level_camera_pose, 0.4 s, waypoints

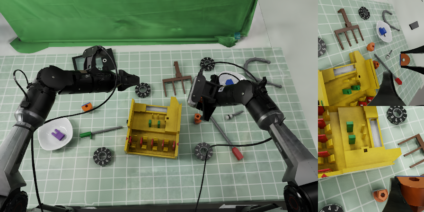R 122 676 352, -46 82 34, 28 -23 93, 40. L -82 566 359, 73 56 40, 68 -64 -35, 44. Camera 860, 0 90 44, 100 0 0
R530669338454582534528477593040 L479642340573556540568436465044

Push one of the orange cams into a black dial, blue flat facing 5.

R518658342443574535515467593000 L488640344581550530559429462044
